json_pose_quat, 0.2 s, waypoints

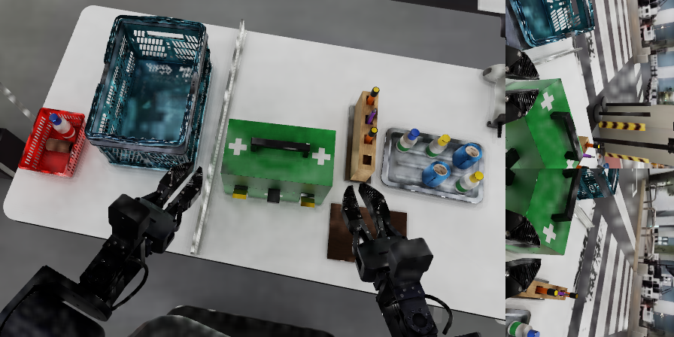R 378 -154 194, 90 30 -33, 33 -94 3, 13. L 371 146 204, 87 -33 -36, -37 -93 -5, 11. Camera 149 3 913, 33 5 -94, 15 -99 0
{"right": {"position": [0.378, -0.154, 0.194], "rotation": [0.085, -0.802, -0.144, -0.574], "gripper": 0.013}, "left": {"position": [0.371, 0.146, 0.204], "rotation": [0.088, 0.806, -0.168, 0.560], "gripper": 0.011}}

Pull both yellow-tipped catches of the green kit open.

{"right": {"position": [0.341, -0.107, 0.160], "rotation": [0.138, -0.840, -0.263, -0.454], "gripper": 0.000}, "left": {"position": [0.336, 0.088, 0.159], "rotation": [0.128, 0.848, -0.245, 0.453], "gripper": 0.000}}
